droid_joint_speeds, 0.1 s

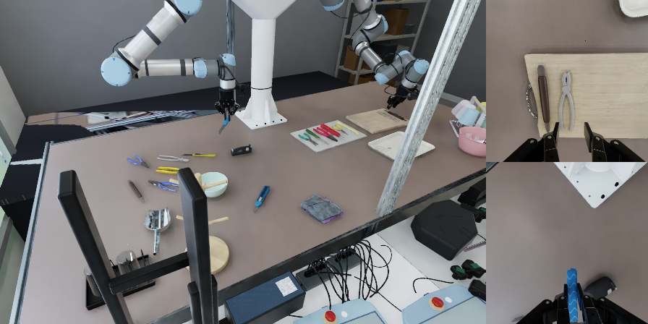R joints 15 -99 139 -88 100 -59, 202 -325 152, 0 0 -100, 66 75 0, 19. L joints -69 -88 -92 -84 -137 -6, 401 732 93, -34 3 -94, -9 -100 0, 45. Camera 1445 -870 789, -74 38 -56, 45 89 0

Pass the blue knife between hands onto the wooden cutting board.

[0.08, 0.69, -0.29, -0.40, 0.04, -0.92, 1.00, 0.00, 0.00, 0.00, 0.00, 0.00, 0.00, 0.48]
